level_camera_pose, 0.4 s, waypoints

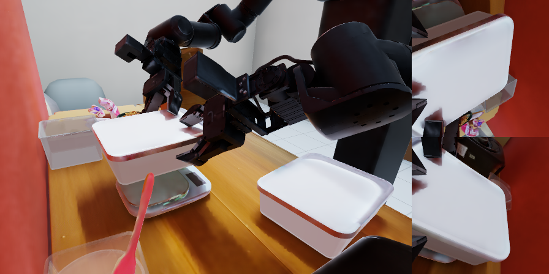R -98 206 545, 6 55 -83, -74 58 33, 74. L -36 210 446, -72 55 42, 2 -59 81, 73. Camera 341, 1 41 91, 100 -2 0
R476551386506555417426558533074 L491552362428555542502441581073

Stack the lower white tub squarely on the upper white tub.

R481548385507553416426559531073 L495549364428554544504440580071
